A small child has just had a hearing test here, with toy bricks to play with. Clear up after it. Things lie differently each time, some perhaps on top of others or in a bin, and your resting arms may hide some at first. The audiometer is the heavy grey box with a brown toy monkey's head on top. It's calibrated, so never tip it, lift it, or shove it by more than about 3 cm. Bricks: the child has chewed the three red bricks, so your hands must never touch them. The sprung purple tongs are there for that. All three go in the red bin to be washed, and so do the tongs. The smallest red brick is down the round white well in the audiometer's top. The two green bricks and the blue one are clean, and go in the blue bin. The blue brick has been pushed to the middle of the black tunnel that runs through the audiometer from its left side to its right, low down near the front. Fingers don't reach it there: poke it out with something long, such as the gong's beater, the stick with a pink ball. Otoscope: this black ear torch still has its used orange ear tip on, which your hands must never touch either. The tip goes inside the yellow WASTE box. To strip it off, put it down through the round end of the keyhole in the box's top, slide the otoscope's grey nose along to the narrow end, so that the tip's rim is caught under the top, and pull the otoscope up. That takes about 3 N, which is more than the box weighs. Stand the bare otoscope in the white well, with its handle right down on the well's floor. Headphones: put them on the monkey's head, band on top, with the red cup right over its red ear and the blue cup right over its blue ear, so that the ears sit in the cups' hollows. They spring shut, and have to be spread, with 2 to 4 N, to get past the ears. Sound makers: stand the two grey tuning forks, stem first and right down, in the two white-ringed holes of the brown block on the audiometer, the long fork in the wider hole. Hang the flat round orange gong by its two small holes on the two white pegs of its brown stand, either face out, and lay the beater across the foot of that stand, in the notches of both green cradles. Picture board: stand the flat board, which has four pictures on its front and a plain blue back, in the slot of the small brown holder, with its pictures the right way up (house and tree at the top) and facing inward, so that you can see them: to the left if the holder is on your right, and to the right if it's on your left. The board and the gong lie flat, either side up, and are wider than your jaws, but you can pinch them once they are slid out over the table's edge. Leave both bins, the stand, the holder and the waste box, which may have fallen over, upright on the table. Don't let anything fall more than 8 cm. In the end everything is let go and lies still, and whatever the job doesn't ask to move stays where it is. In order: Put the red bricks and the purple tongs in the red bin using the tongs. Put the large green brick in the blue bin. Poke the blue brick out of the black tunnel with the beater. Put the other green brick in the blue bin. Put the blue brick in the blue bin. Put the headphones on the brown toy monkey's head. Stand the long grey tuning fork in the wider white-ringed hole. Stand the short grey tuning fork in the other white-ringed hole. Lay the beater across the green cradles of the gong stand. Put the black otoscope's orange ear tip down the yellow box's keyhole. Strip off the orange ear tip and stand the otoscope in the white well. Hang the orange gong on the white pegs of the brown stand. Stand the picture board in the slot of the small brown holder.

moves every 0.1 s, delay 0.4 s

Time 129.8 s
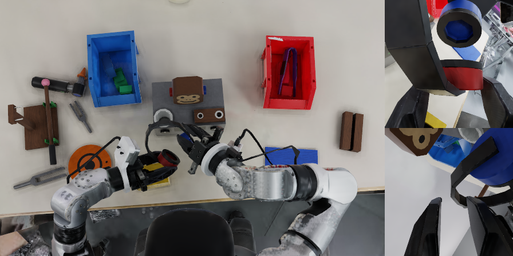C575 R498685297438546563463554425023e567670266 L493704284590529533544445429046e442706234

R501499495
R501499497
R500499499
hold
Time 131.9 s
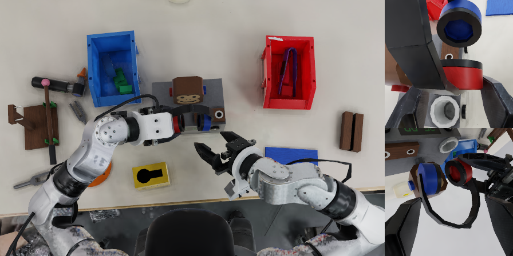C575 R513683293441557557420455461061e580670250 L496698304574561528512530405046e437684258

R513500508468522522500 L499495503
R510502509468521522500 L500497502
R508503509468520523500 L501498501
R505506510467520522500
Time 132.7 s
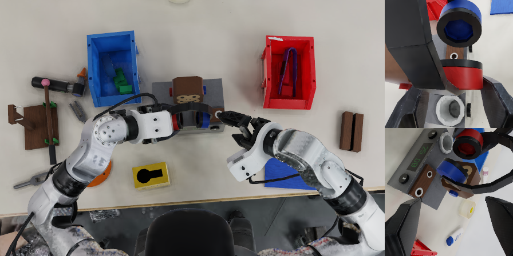C575 R522683299436564544456424547061e580671249 L496697306573561531513532406046e437683258

R484515504462513518500
R489512501474508511500
R496508500487504505500
R500504499496501501500
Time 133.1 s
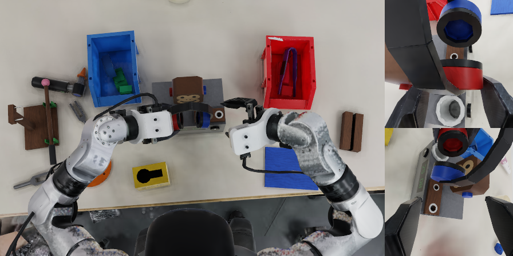C575 R520685303428562532487443581061e577674253 L496697306573561531513532406046e437683258

R499501498
R498501498
R498501498
R499501499
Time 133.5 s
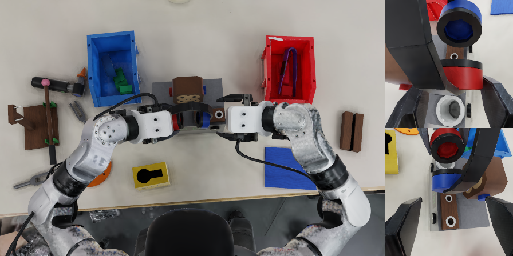C575 R518689305423560523502467594061e574676257 L496697306573561531513532406046e437683258

hold
hold
hold
hold
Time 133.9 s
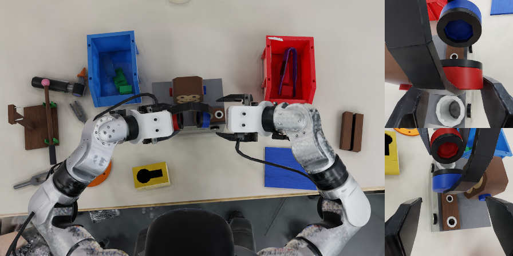C575 R518689305423560522502468595061e574676257 L496697306573561531513532406046e437683258

R494505501501499501500
R489509503502499502500
R487511505503500501500
R489510506
R494507504502500500500
R494506503
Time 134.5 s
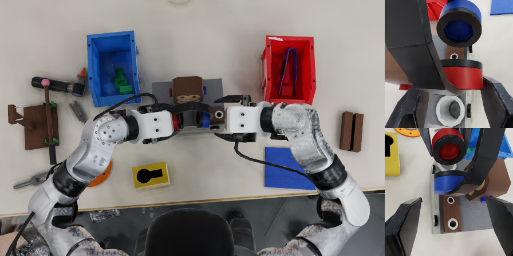C575 R516690304422559521502468595061e574677258 L496697306573561531513532406046e437683258

R495505504
R495505504
R495504504
R494504504
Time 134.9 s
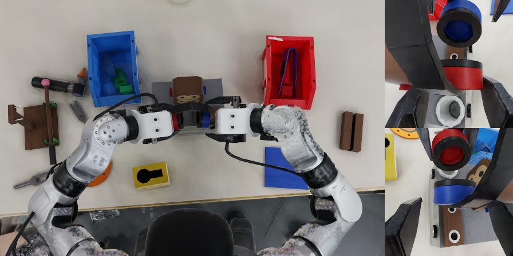C575 R512693305421557522501466594061e572680259 L496697306573561531513532406046e437683258

R494504504
R497503503
R499501503
R501500502
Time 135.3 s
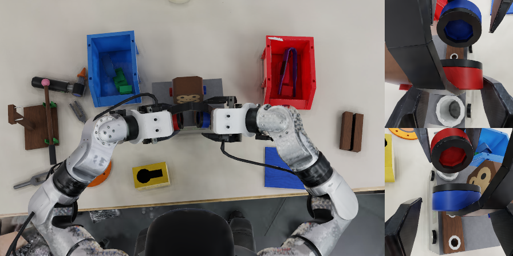C575 R510695306421557521501466594061e571681260 L496697306573561531513532406046e437683258

R501500502500501499470
R500499502500501499470
R501499502500501499482
R500500500500500500486
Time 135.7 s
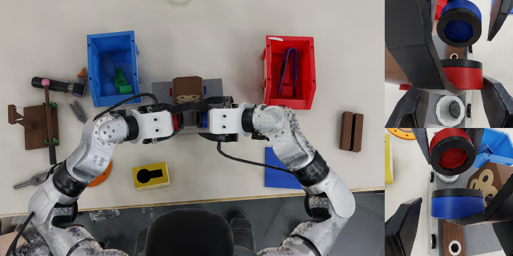C575 R509696306421557522501466594061e570681260 L496697306573561531513532406046e437683258

R500500500500500500486
R500500500500500500486
hold
hold
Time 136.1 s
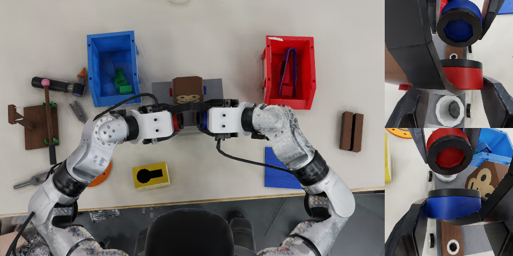C575 R509696307421557523502465594046e569681261 L496697306573561531513532406046e437683258

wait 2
R505499502500500494490 L495499501499500505490
R509498504500501488490 L490498503498500511490
R513499505500501483490 L487499504497500515490
R514501504499501482490 L486502503496500516490
R510503502498500487490 L490504501496500511490
R509503502498500488490 L490504501496499511490
R509502502499500489490 L491503501497499510490
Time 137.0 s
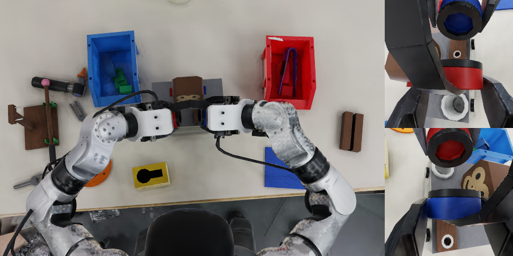C575 R510694308426563524500464593046e569678262 L494695307569565531511534406046e437680260

R509499503500500488490 L490501502498500511490
R509500503499500488490 L490501502497500511490
R509499503499500488490 L490500502497500511490
R509499503499500488490 L490501502497500511490
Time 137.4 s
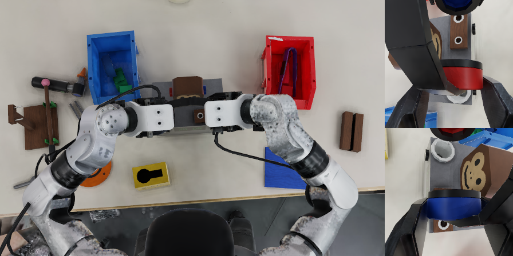C575 R513694310437574524495465594046e568673264 L491694308559575530506532406046e438675262

R507500502499500491490 L492502501498500508490
R504501501499500495490 L495503501498499505490
R502502500 L497503500
L497502500
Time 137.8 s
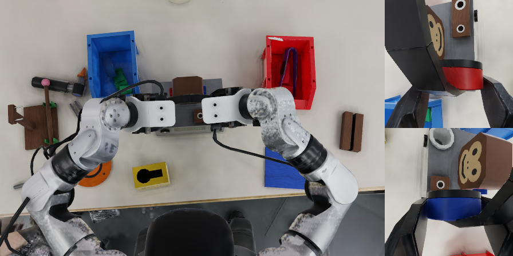C575 R516692311448582524490466594046e566669266 L489693309550582529502532405046e439670264

L498501500
L498501501
L498501501
hold
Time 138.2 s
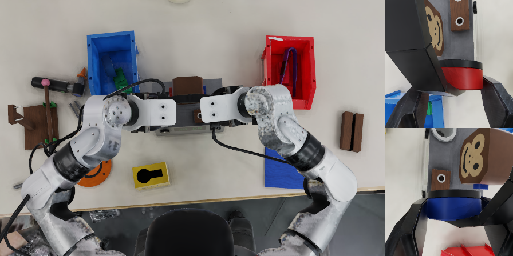C575 R517693311452585523489467594046e565667267 L488693309545585527500531405046e440668265

hold
R500501502 L498502503
R501503505 L498504505
R501503505 L498504505
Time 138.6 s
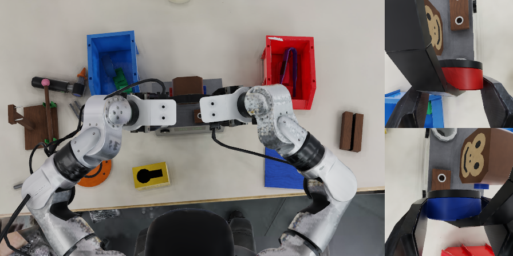C575 R517693311453585523488468594046e565667267 L487693309545585527500530405046e440668265

R501504506 L498504506500500499490
R501505506 L498505506
R501505506 L498505506
R502505506501501499490e499495501 L498504506
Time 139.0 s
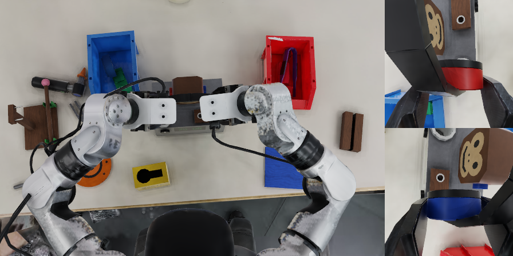C575 R517693312452585523488468594046e565667268 L487694310545585527500530405046e440668265

R502505507e499495501 L497505507
R502505505 L498504505
R502506506 L498505505499500499490
R501506506500501499490 L498505506
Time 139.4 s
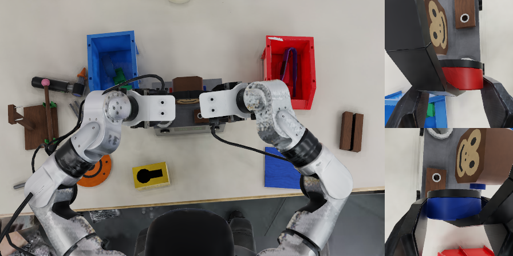C575 R516694314452585523488467594046e564668268 L487695312545585527500531405046e441669265

R501505506 L498505506
R502505506 L498505506
R502505507 L498505506
R502505506 L498504506
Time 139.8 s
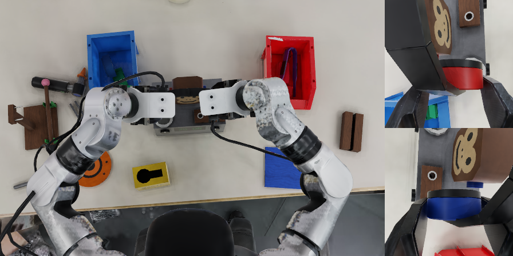C575 R517696316453585524488467594046e563667269 L487696314546585527499531405046e442670266

R502505506 L498504506500499499490
R501505507500501498490 L498505507
R501505506 L498504506
R502505506 L498504506
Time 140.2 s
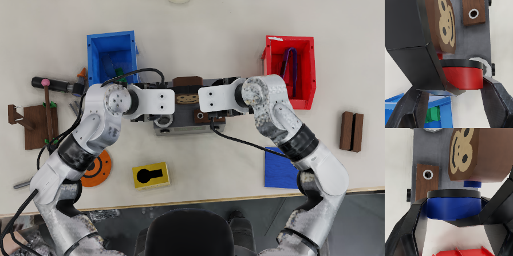C575 R517697318453585524488467594046e562667269 L487698316546585526499530405046e443671267

R502505506 L499505506500499499490
R502504506 L498504506
R502504507 L498504507
R502505507 L498504507501500499490
